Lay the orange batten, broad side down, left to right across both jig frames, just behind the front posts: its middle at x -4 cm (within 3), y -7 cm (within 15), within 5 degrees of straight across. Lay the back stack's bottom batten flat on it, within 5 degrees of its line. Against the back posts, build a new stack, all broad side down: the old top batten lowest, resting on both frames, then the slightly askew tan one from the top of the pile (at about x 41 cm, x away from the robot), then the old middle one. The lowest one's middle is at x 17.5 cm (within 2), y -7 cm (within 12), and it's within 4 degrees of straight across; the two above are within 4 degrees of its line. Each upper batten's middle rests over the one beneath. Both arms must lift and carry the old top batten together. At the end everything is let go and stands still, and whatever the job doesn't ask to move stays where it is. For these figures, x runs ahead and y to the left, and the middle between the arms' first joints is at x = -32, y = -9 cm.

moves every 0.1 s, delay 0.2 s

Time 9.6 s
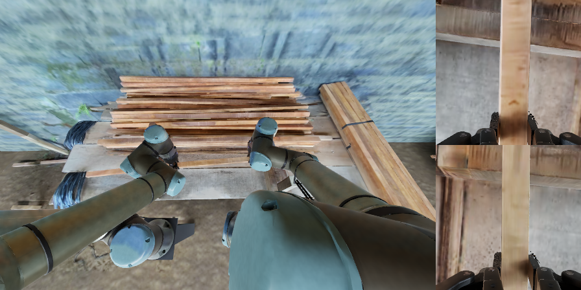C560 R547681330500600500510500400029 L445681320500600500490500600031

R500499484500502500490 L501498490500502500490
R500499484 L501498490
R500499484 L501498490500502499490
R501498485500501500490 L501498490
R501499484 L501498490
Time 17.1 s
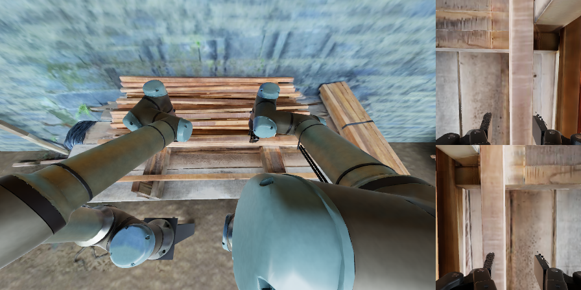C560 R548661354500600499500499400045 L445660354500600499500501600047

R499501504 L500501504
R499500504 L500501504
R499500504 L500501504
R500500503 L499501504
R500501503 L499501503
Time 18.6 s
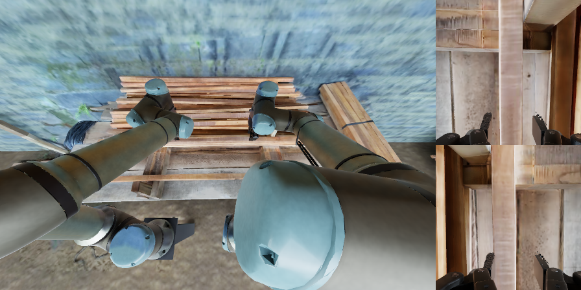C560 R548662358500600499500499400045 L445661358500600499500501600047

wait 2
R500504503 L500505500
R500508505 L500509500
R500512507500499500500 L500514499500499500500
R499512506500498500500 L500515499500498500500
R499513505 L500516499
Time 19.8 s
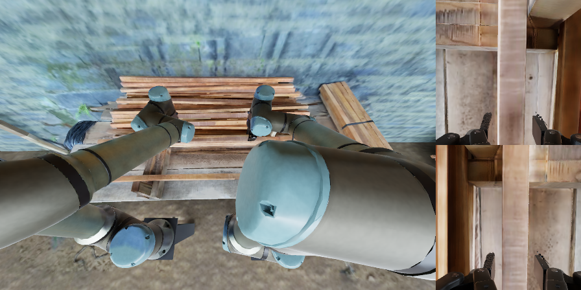C560 R548669361500600500502500400045 L445669358500600500498500600047

R500505499 L501505500
R500504499 L500503499
R500504499 L500504499
R500505499 L500504499
R500504499 L500504500
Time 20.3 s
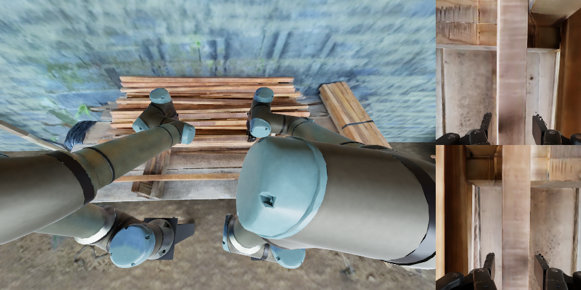C560 R548672361500600500502500400045 L445672358500600500498500600047

R500504499 L500504500
R500504499 L500504500
R500505498 L500504499
R500505498 L500505499
R500505499 L500505500
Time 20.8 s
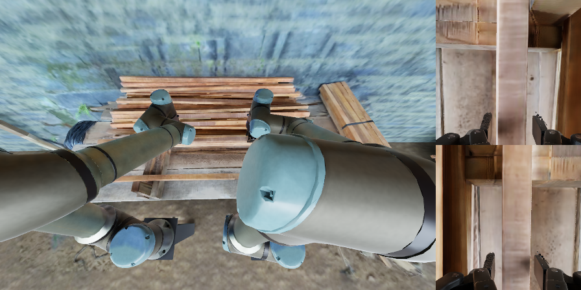C560 R548673361500600500502500400045 L445673359500600500498500600047

R500506499 L500506500
R500506499 L500505500
R500504499 L500503499
hold
R500500499500499500460 L500499499500499500460
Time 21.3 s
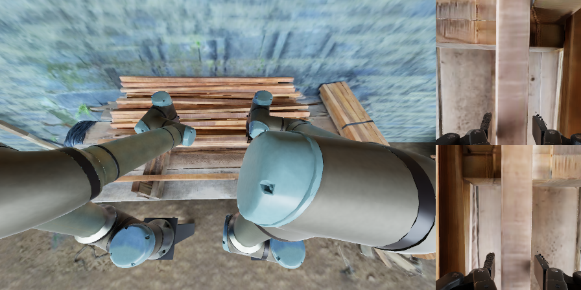C560 R547675361500600500502500400045 L445675359500600500498500600047

R500499499500499500460 L500498500500499500460
R500498499500500500460 L500497500500500500460
R500497500500500500468 L500497500500500500468
R500493500500500500468 L501494500501500500468
R500490500500500500468 L501491500501500500468
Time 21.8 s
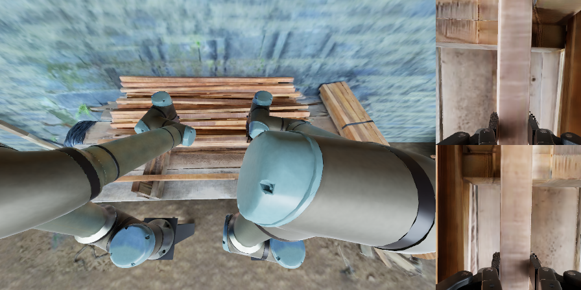C560 R547675360500600499502499400032 L445675358500600499498501600033

R500488499 L501488499
R500488499 L500487499
R500491500 L501491500
R500495501 L501495501
hold
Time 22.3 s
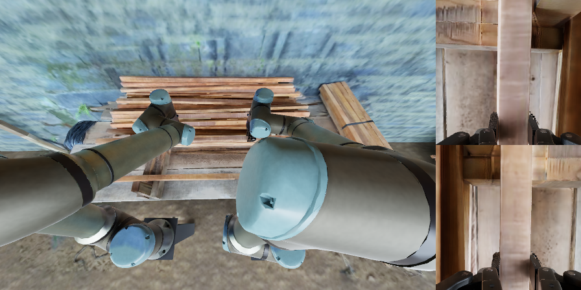C560 R547671360500600499502499400032 L445671358500600500498500600033

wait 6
R500501495 L500501495
R500502490 L501501490
R500503485 L500503485
R500503485 L501503485
R500503484 L500503484
R500503484 L501502484
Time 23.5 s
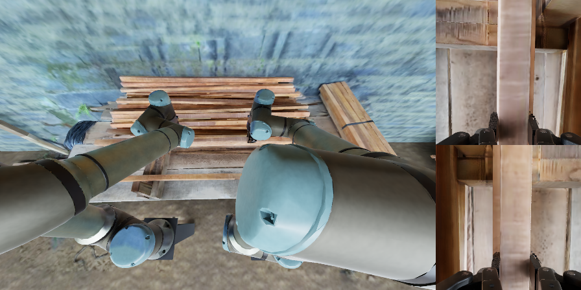C560 R547671357500600499502499400032 L445671355500600500498500600033

R500503484 L500503484
R500503484 L501503485
R500503484 L500503485
R500503484 L500503484
R500503484 L500503484
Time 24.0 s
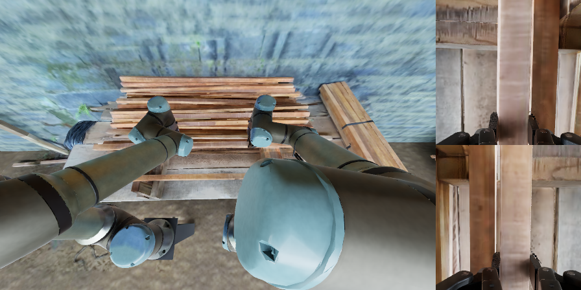C560 R548672350500600499502499400032 L445672348500600500498500600033

R500503484 L501503484
R500503484 L501503485
R500503484 L500503485
R500503484 L500503485
R500503484 L500503484
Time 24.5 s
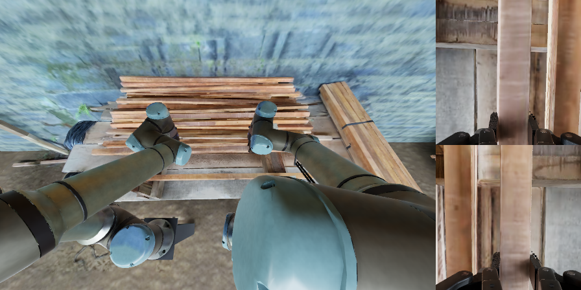C560 R548673343500600499502499400032 L445673341500600500498500600033

R500504484 L501503484
R500504484 L500503484
R500503484 L500503484
R500503483 L500503485
R501503484 L501503485
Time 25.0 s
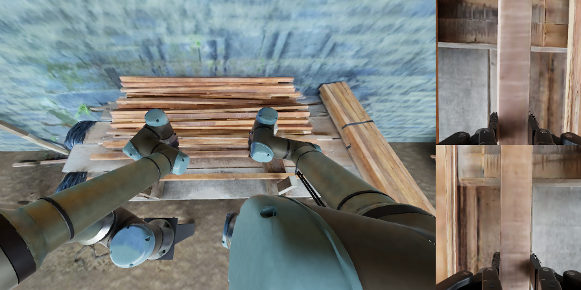C560 R547674336500600500502500400032 L445675334500600500498500600033

R500503484 L501503485
R500502489 L500502490
R500503490 L500502491
R500504491 L500503492
R500504489 L500503490
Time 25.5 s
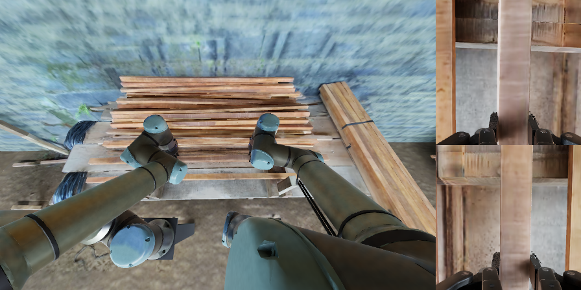C560 R548675330500600500502500400032 L445676328500600500498500600033

R500505491 L500504492
R500506493 L500505493
R500507494 L500507494
R500506494 L500506495
R500507495 L500506496
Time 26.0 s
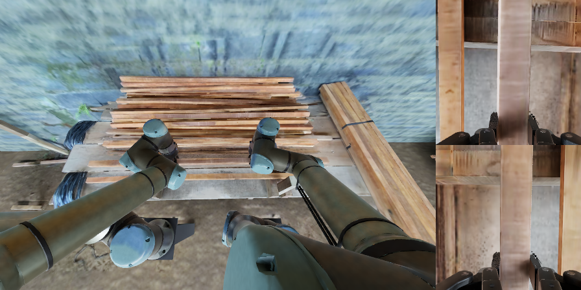C560 R548677326500600500502500400032 L445677324500600500498500600033

R500507497 L500506497
R500507498 L500506498
R500506498 L500506498
R500506497 L500505499
R500505498 L500505499
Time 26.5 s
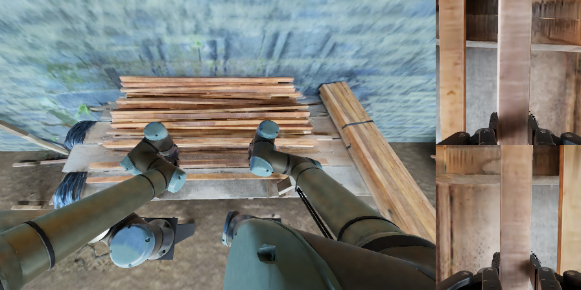C560 R548679325500600500502500400032 L445680323500600501498499600033

R500505498 L499504499
R499504498 L499504499
R499504498 L499504499
R500504498 L500504499
R500504499 L500504499
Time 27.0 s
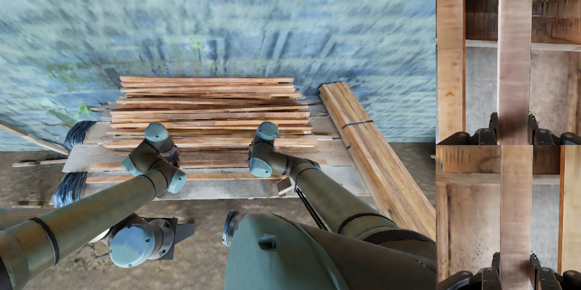C560 R548681325500600500502500400032 L445681323500600501498499600032

R500504499 L500504499
R499504499 L499504499
R499504499 L499504499
R499504499 L499504499
R500504499 L499503499
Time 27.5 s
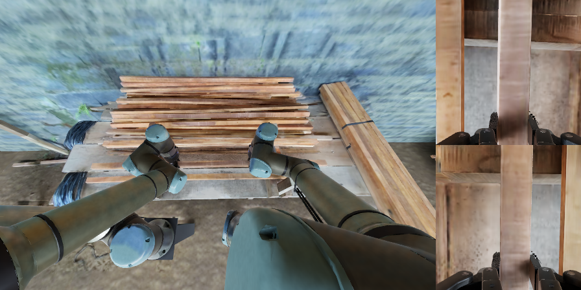C560 R548682325500600500502500400031 L445683323500600501498499600032

R500504498 L499503499
R499504498 L499503499
R500503499 L500503499
R500502499 L499502500
hold
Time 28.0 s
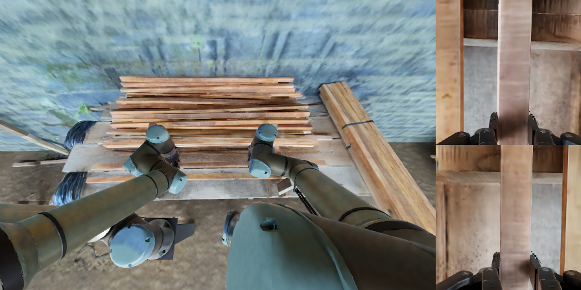C560 R548683325500600500502500400031 L445684323500600501498499600032

hold
hold
hold
R500501499500500500517 L500500499499500500517
R500500499500500500517 L500500500500500500517
R500499500500500500517 L500499500500500500517
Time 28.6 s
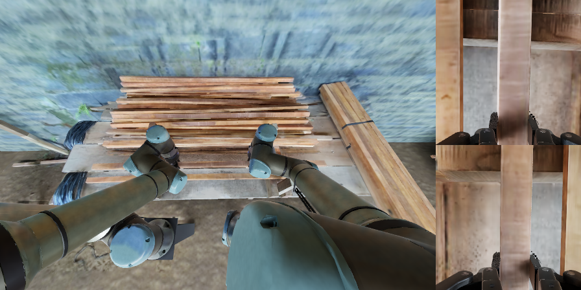C560 R547684325500600500502500400031 L445684323500600500498500600032

R500499500500500500511 L500499500500500500510
R500492501 L500492499
R500485501 L500485500
R500474513 L500474513
R500469525 L500469524
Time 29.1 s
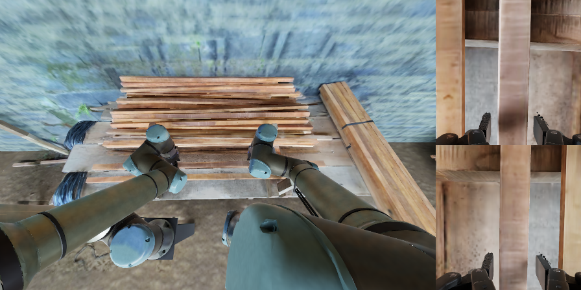C560 R547682324500600499502499400048 L445683322500600500498500600049

R499466541 L500466540
R499467546 L500468545
R499468550 L499469550
R499468550 L499469549
R499470548 L499470547
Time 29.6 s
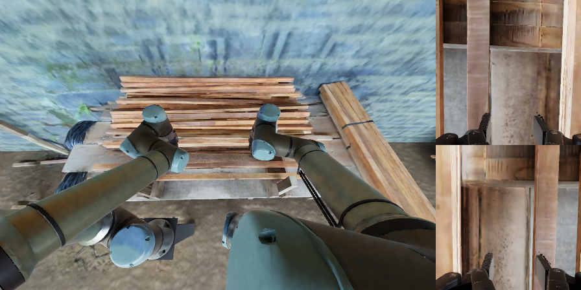C560 R548668339500600500502500400048 L445669337500600500498500600049

R499471546 L499471545
R499478535 L499478534
R499484526 L499484525
R499493512 L500493511
R500497506 L500497505
